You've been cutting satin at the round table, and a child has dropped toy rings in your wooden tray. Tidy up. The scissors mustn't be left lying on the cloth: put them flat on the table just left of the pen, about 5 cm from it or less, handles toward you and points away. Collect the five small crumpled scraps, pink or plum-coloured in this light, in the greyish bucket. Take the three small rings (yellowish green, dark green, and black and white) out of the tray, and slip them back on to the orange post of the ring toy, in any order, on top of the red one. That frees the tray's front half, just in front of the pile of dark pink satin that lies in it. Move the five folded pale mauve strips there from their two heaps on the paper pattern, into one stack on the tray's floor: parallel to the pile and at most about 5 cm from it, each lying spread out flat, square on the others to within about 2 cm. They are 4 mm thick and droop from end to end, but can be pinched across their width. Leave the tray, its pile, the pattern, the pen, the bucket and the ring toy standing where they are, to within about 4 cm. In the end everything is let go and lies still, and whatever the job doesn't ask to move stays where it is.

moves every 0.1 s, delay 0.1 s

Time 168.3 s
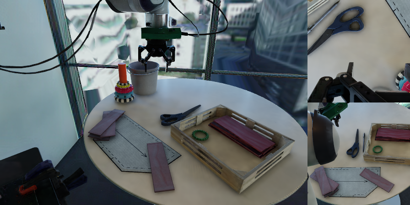C528 R505567437498600498400498493080e438466344

R520509474502494498500
R521510473502495499500
R522511473502494499500
R526513471502494499500
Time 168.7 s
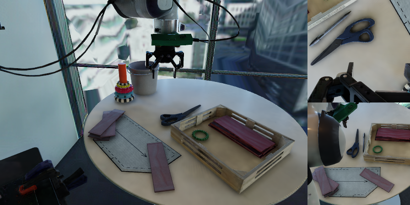C528 R512571429498600499401498489080e440467342

R521511477502495499500
R523513477502495499500
R525516477502494498500
R529519474502494498500
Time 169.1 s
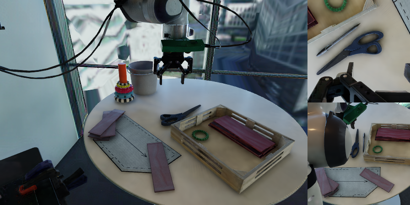C528 R519574421498600499401498486080e443467339

R523515480501495499500
R524516478501495499500
R527516478502494499500
R529516479502494498500
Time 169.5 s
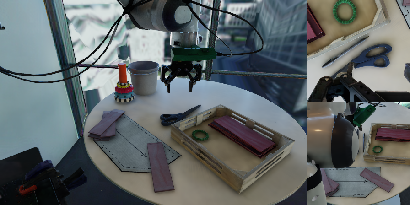C528 R526579414498600498401498483080e446469338

R532518476502494498500
R532518477502494498500
R529515482502494498500
R527513486502495498500
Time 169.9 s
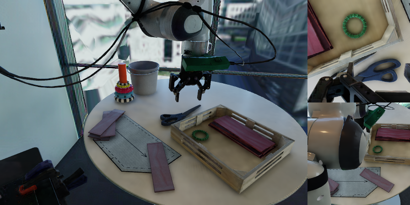C528 R534584405498600499402498479080e450471336

R524510490501496498500
R521508493501496498500
R517506497501496498500
R515505498501496498500
